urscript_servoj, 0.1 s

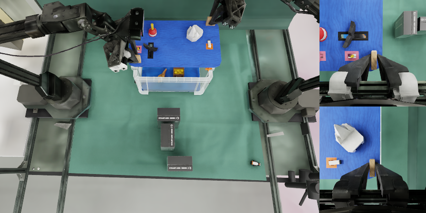R joints -39 -11 2 20 76 -41, 188 -134 310, -1 49 -87, 100 0 -1, 10. L joints 9 -19 13 -5 67 10, 37 115 312, 0 -49 -87, -100 -1 0, 10. Camera -302 24 873, 30 2 -95, 2 -100 -1
servoj([-0.6836, -0.1925, 0.0395, 0.3500, 1.3298, -0.7099]) # right
rq_move(221) # right
servoj([0.1504, -0.3308, 0.2214, -0.0856, 1.1764, 0.1724]) # left
rq_move(221) # left

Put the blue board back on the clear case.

servoj([-0.7167, -0.1730, 0.0132, 0.3639, 1.3378, -0.7496]) # right
rq_move(255) # right
servoj([0.1892, -0.3258, 0.2090, -0.1120, 1.1743, 0.2113]) # left
rq_move(255) # left
